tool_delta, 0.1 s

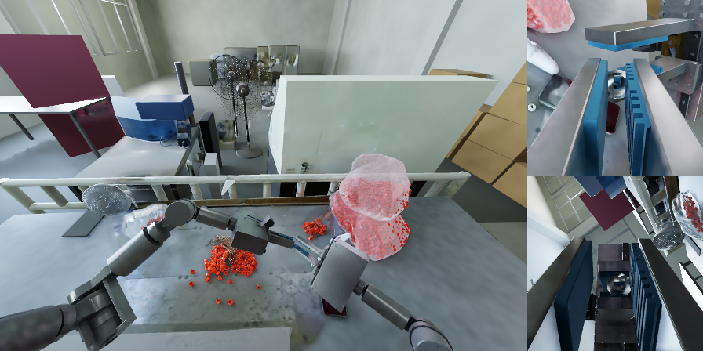R 105 479 297, -72 5 69, -37 81 -45, 18. L 73 470 298, 92 38 -8, 10 -44 -89, 8. Base. Camera 727, 0 61 80, 100 0 0

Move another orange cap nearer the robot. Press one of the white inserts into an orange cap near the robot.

R493478489500500500501 L514508477500500500495 B500500500
